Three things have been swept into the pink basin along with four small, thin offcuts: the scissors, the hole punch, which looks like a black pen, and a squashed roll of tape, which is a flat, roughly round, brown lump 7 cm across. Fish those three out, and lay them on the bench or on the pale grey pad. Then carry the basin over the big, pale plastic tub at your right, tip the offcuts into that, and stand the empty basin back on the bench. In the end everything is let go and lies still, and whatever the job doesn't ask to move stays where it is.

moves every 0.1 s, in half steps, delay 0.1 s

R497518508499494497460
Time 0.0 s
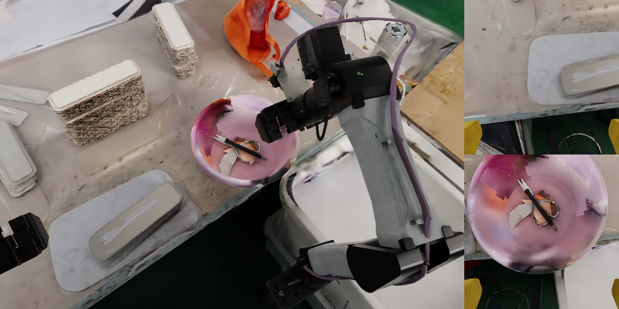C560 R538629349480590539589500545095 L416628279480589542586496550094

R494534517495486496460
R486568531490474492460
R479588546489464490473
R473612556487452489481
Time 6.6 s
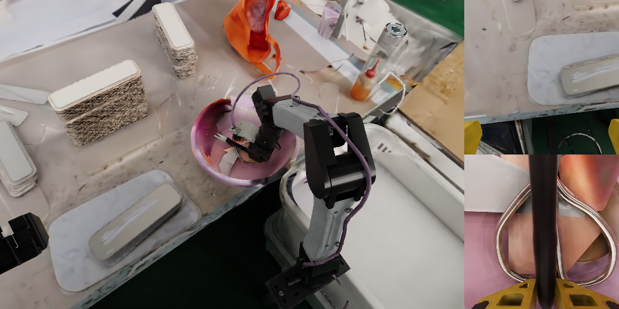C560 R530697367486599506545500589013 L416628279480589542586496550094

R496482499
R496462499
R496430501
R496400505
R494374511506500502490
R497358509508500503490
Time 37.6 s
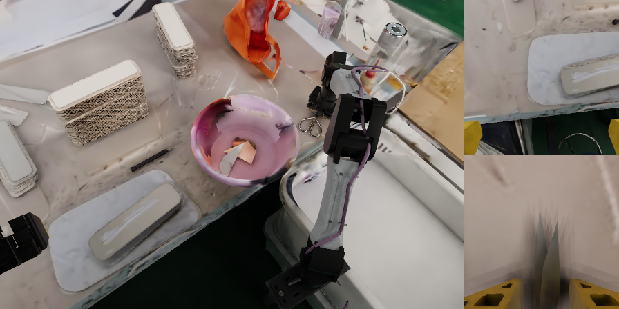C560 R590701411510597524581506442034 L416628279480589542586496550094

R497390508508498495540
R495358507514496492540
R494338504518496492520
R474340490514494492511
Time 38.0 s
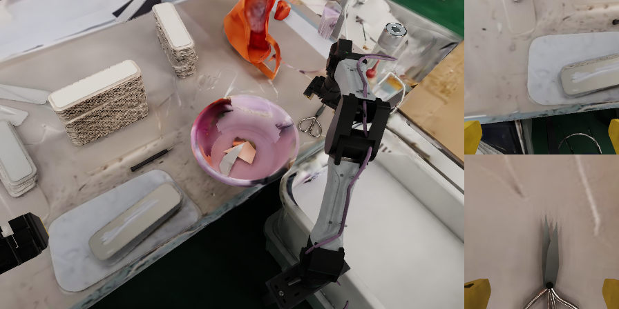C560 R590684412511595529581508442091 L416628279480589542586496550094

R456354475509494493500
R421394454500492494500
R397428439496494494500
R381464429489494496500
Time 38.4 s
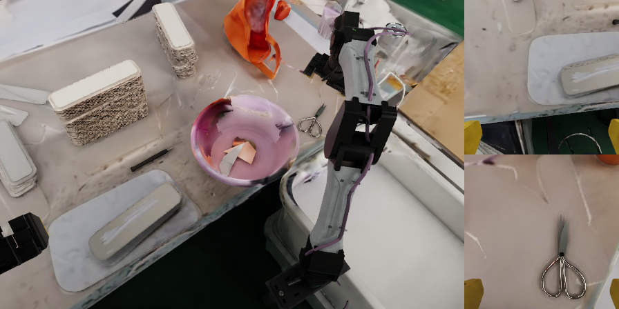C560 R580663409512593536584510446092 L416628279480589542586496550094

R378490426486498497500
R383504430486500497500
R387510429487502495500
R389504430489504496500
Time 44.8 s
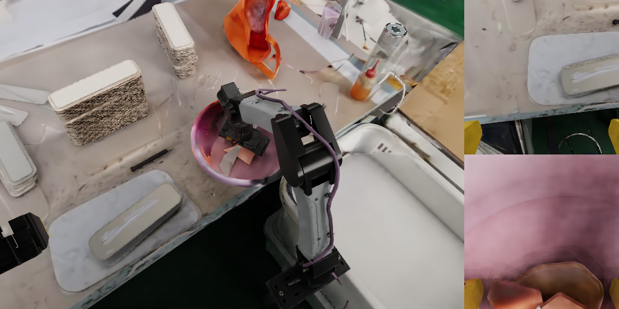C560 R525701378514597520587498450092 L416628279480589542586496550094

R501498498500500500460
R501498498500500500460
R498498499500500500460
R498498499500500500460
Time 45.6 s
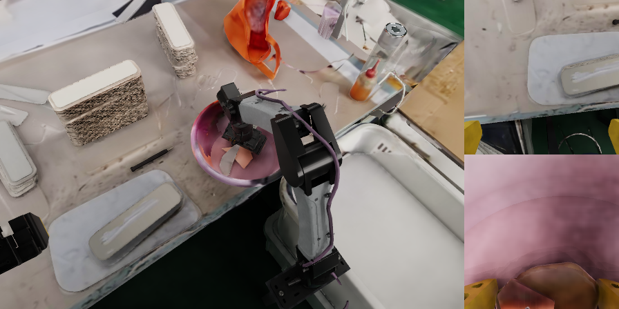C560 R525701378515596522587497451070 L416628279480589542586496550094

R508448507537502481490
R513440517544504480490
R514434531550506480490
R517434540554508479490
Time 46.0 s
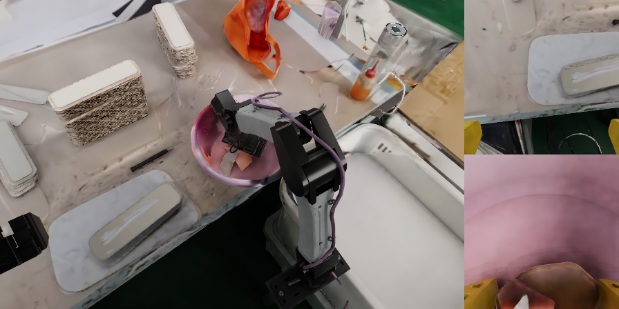C560 R527696376526590535588493453070 L416628279480589542586496550094

R519438541556510480490
R519440541557510478490
R518438543557508478490
R516432544559508479490
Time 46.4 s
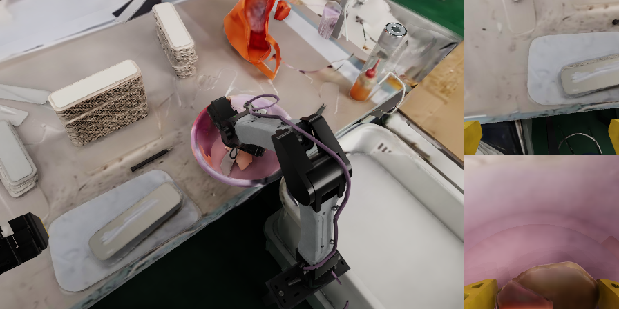C560 R530693379537577552586492450070 L416628279480589542586496550094

R517428542559506479490
R510436536547506487490
R504444531536504496490
R499450525525504501490
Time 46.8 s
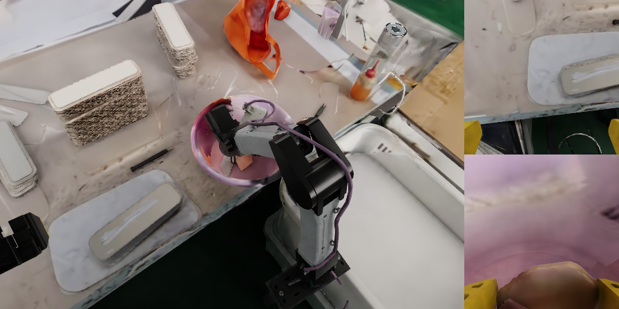C560 R532689382544562564585493448070 L416628279480589542586496550094

R498458518518502502490
R497464514514502503490
R498468512512502502490
R498470510512502502490
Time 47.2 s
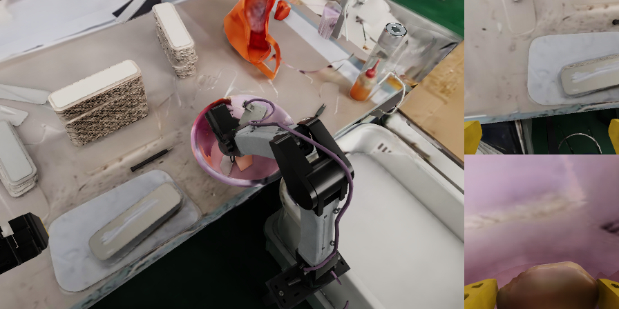C560 R532687383545560566585494448070 L416628279480589542586496550094

R498470510511502504490
R497470509511502504490
R497472509511502504490
R498472510511502504490
R497472509511502504490
R497472509511502504490
R497472508511502504490
R497472508511502504490
R497472508511502504490
R497470509511502504490
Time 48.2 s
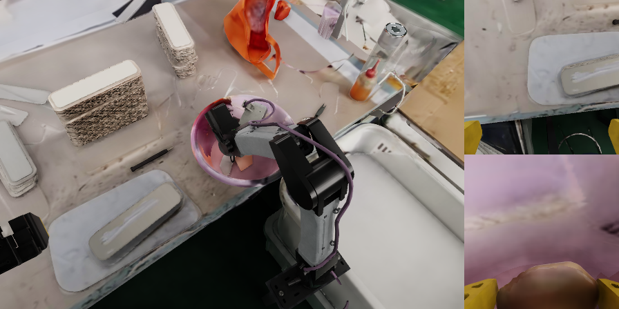C560 R532687383545560567585494448070 L416628279480589542586496550094

R497470509511502504490
R497474508509502503490
R497480508508502503490
R498482506508502503490
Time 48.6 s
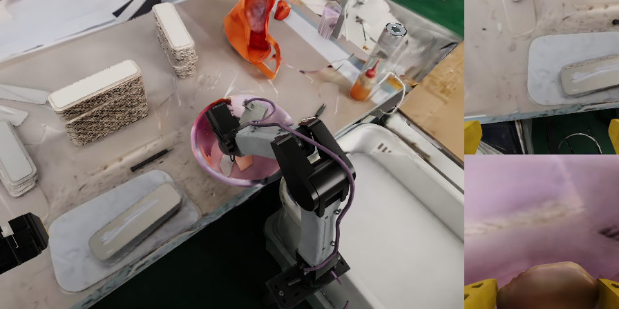C560 R532686383544559567585496448070 L416628279480589542586496550094

R498482506508502503490
R498482506508502503490
R497460508505500504490
R498440506502500505490
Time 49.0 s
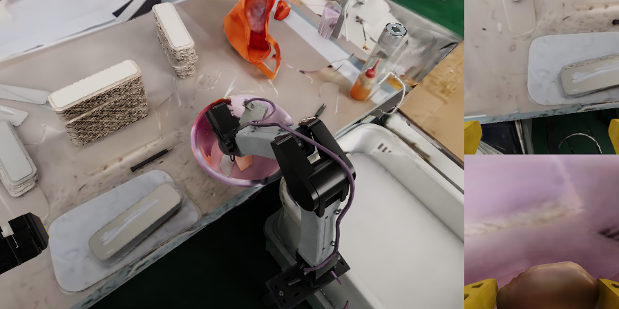C560 R532686383544559568585496448070 L416628279480589542586496550094

R497400508497498508490
R498372512492494510490
R511360529484490513490
R530368541476486515490
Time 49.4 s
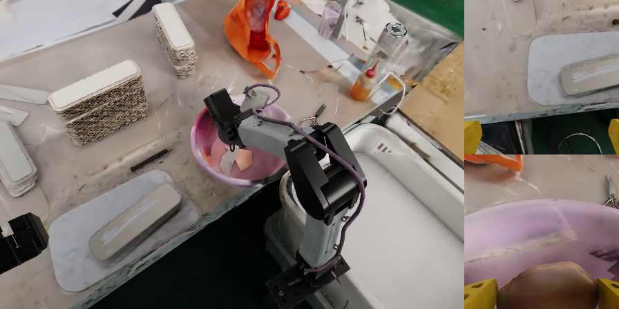C560 R531667386541560569586500449070 L416628279480589542586496550094

R557414565467482514490
R570456583464476512490
R571502596462472512490
R563536606460468511490
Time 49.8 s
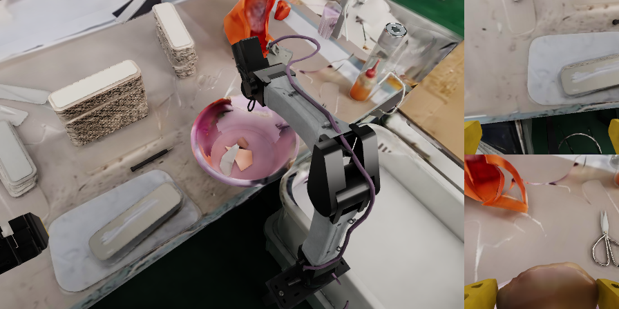C560 R545650401535567566587504451070 L416628279480589542586496550094

R556556610458464515490
R551556610462462518490
R542580594461464520490
R534608576458464521490
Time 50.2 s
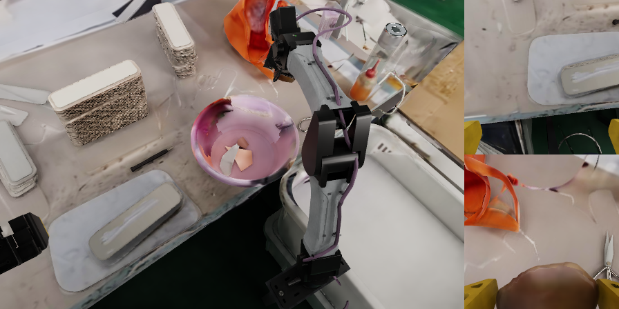C560 R558655422525578558591502459070 L416628279480589542586496550094

R510650538453466519490
R492676510451470516490
R480672484454474515490
R475646487463478514490
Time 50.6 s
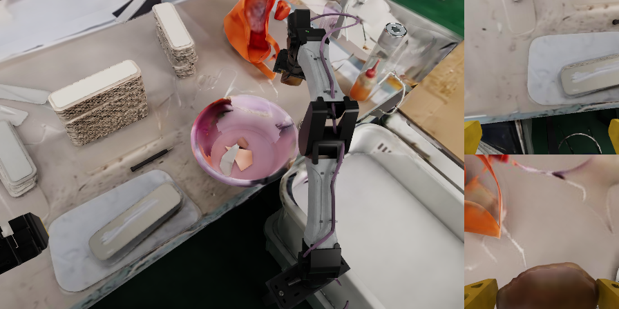C560 R563678427515590541595498469070 L416628279480589542586496550094

R483602494476486515490
R486574497483490513490
R487554495488492510490
R490546492490494511490
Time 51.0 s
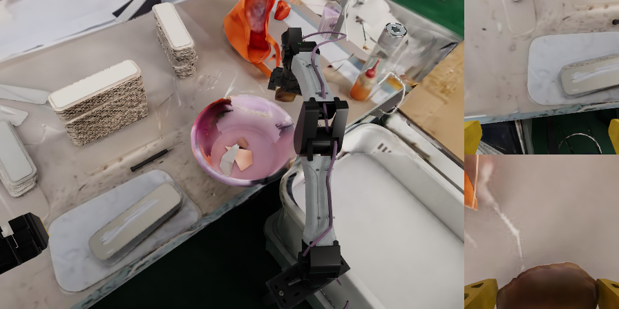C560 R561691425511594532597498474070 L416628279480589542586496550094

R491548488488496509490
R493556485486496510490
R494562483484498509490
R494566483484498509490
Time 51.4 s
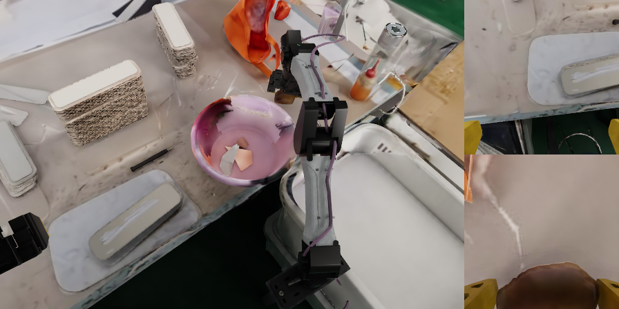C560 R560692425510595531597497475070 L416628279480589542586496550094

R493572478482498508490
R494574476480498508490
R494562483484498509490
R492550486488498509490
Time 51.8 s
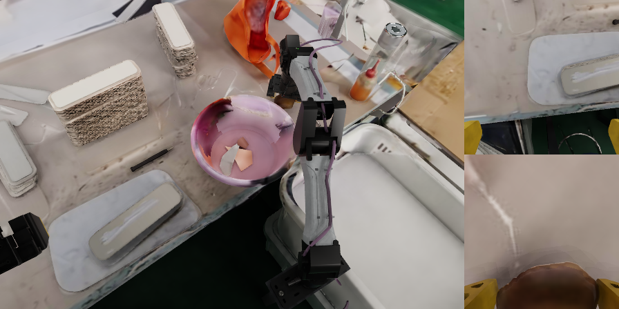C560 R560698423511596526597496475070 L416628279480589542586496550094

R493538489490498509490
R493532491492498510490
R494528494493498508490
R494528494493498508490
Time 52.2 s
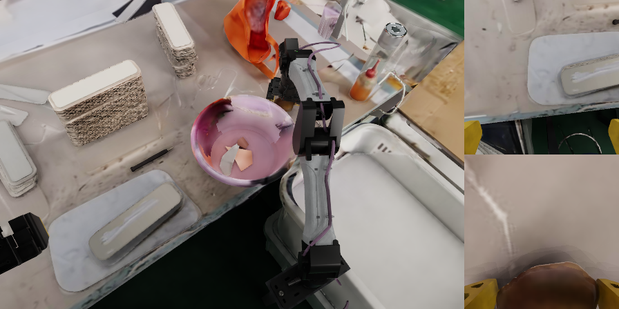C560 R560699422510596525597496476070 L416628279480589542586496550094

R494526494493498508490
R494526494493498508490
R494526494493498508490
R494526494493498508490
R494526494493498508490
R496524494495500509490
R498518495495500507490
R499506497
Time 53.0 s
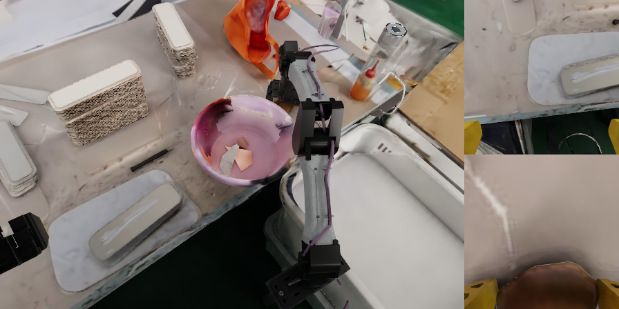C560 R560702421508597523597498476070 L416628279480589542586496550094

R501506498
R501506498
R501506498
R501506498
R501506498
R501506498
R501506498
R501506498
R501506498
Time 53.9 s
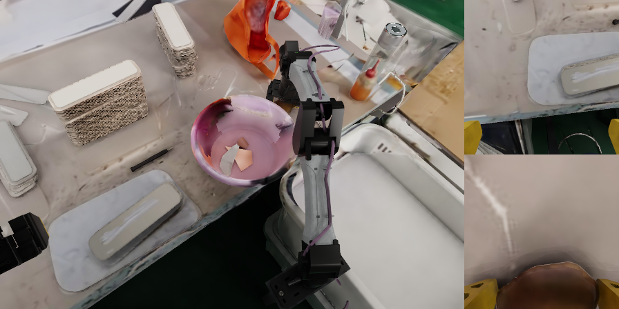C560 R560702421507597523597499476070 L416628279480589542586496550094

R501506498
R501506498
R501506498498500499518
R501506498498500499518
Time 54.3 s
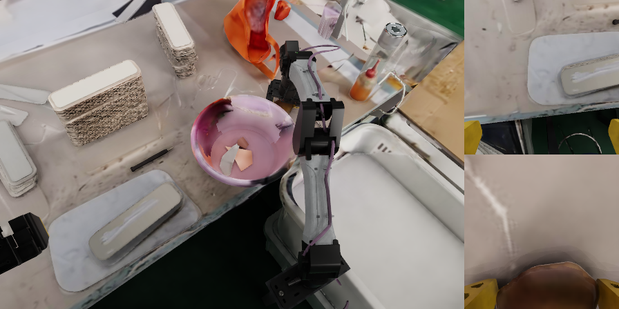C560 R560702421507597522597499476070 L416628279480589542586496550094

R501506498498500499517
R499506497
R499506497
R499506497
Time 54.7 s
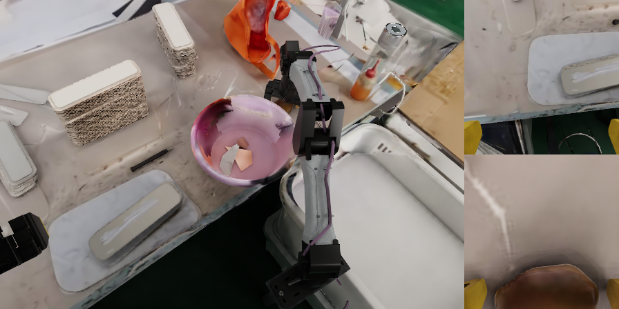C560 R560702421507597522597499476087 L416628279480589542586496550094

R499506497
R499484497
R499462497500500500500
R498424499509492503461
R498390499516484508461
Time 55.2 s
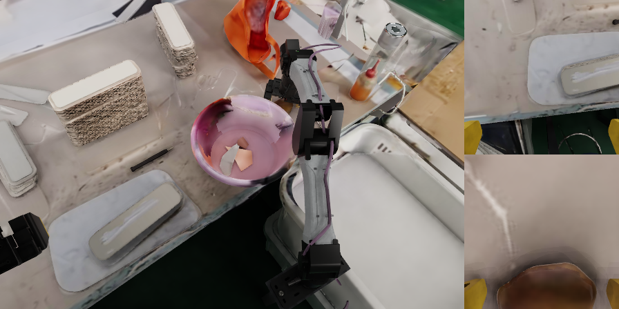C560 R560700422506597522597499477070 L416628279480589542586496550094

R499354497525474513478
R495310507536468517500
R496290501544462520500
R493292491543458522500
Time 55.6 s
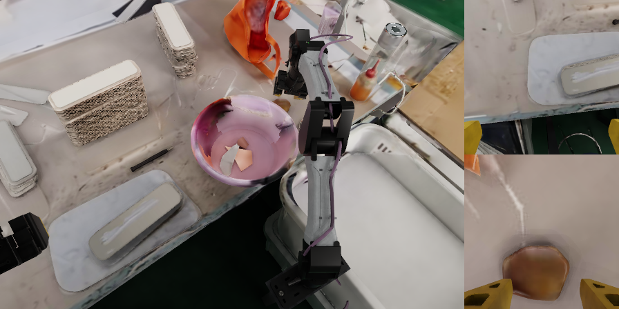C560 R561683422496595531599508488049 L416628279480589542586496550094

R494326451533448527500
R498358418523440530500
R501406379510434531500
R503430363504434531500
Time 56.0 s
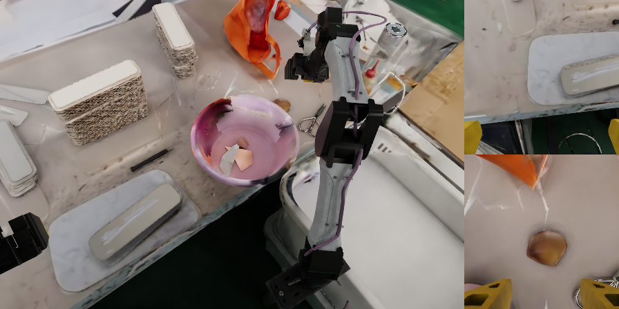C560 R564663413475589537597522512049 L416628279480589542586496550094

R497452352499432532500
R492462348497432533500
R465492379488444527500
R441520410481458523500
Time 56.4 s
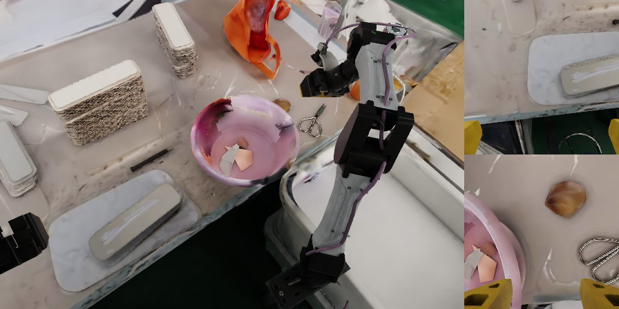C560 R568663393454586522586537534049 L416628279480589542586496550094

R430528447483472517500
R430530470484482515500
R451518482490490511500
R473510488493496508500
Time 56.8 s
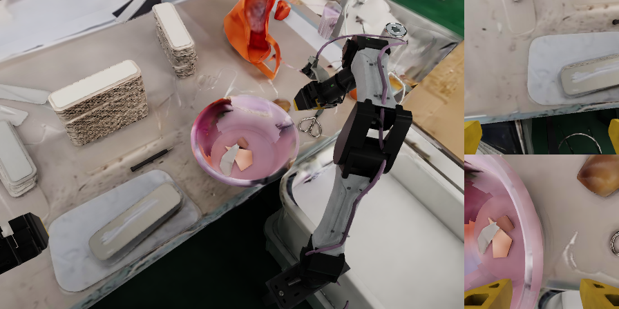C560 R560668389449585510580544541049 L416628279480589542586496550094

R483502488495498507500
R484496490495498507500
R484496490497498508500
R484496490497498508500
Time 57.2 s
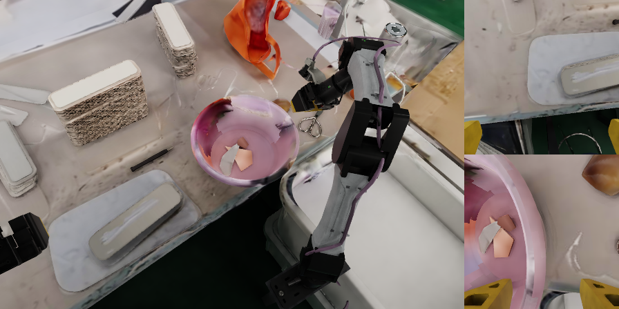C560 R560669388448585509580545540049 L416628279480589542586496550094

R484492490498498506500
R484492490498498506500
R484492490498498506500
R484492490498498506500
R484492490498498506500
R486492491498498506500
R488492491
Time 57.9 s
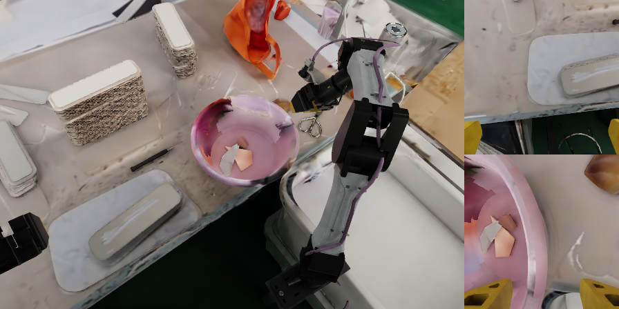C560 R559669388447585508579546540049 L416628279480589542586496550094

R492494493
R495494496
R495496496
R497496497
R497496497
R497496497
R497496497
R497496497
R497496497
R497496497
R497496497
R497496497
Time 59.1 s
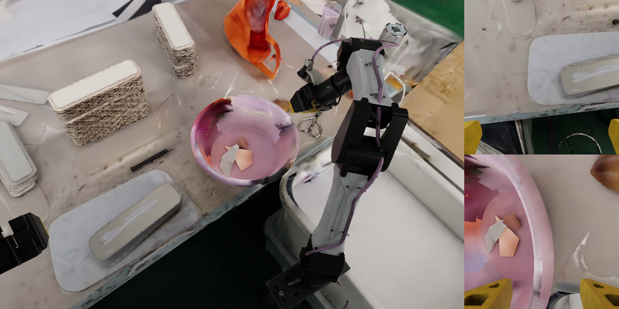C560 R558669387446584507579547540049 L416628279480589542586496550094

R499494497
R499494497
R500494500
R500494500
R485520501
R472540500
R471538502
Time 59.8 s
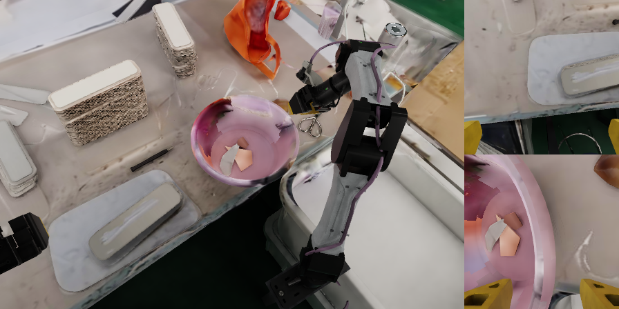C560 R556673385445583503577550539049 L416628279480589542586496550094

R476524515511504498500
R483512524516506497500
R485510522514506497500
R485506524513506498500
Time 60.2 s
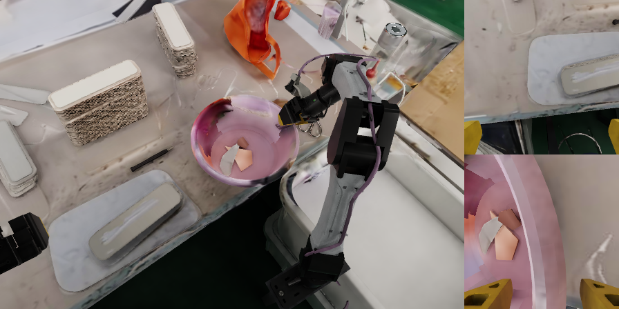C560 R551681384445583502577550539049 L416628279480589542586496550094

R487502523513504498500
R491500518511506498500
R494496517510506497500
R494496517510506497500
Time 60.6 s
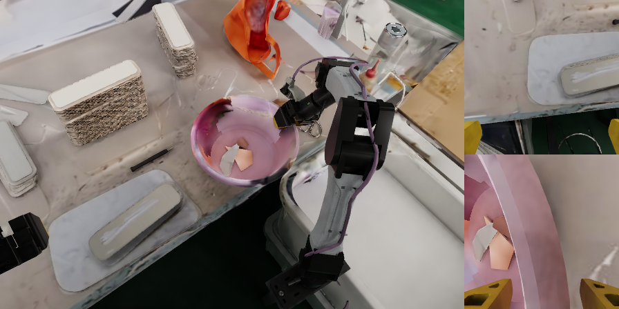C560 R549684385445584503577549540049 L416628279480589542586496550094

R494494517510504497500
R495496515509504499500
R497492514509504499500
R500488513507504498500
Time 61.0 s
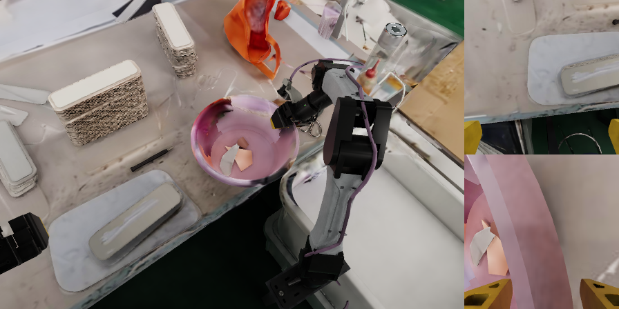C560 R547686386445584504577549540049 L416628279480589542586496550094

R502486511507504498500
R502484511507504498500
R502484511507504498500
R502484511507504498500
R502484511507504498500
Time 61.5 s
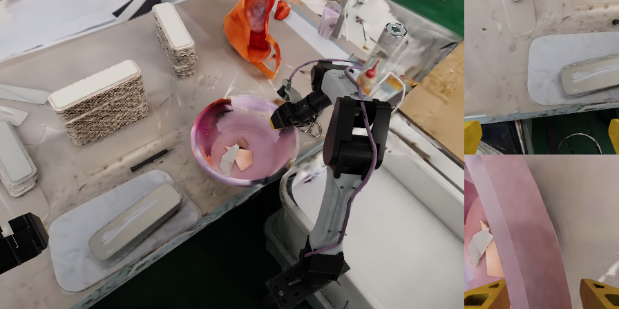C560 R547686386445584504577549540049 L416628279480589542586496550094

R503484510507504498500
R502486505505502498500
R501492503
hold
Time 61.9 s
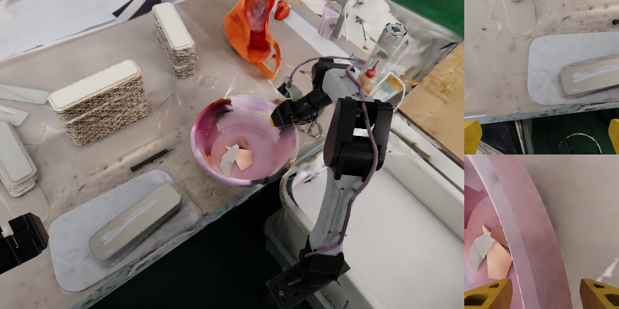C560 R547684387446584507578547541049 L416628279480589542586496550094

hold
hold
hold
R504500501501502498460
R504500501501500498460
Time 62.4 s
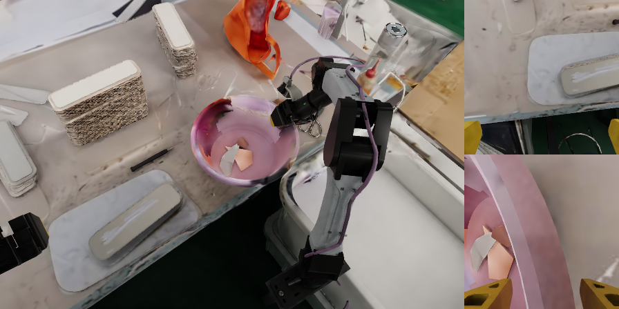C560 R547684387446584507578547541030 L416628279480589542586496550094

R502500501500500500470
R503500499500500500483
R503500499500500500483
R503500499500500500483
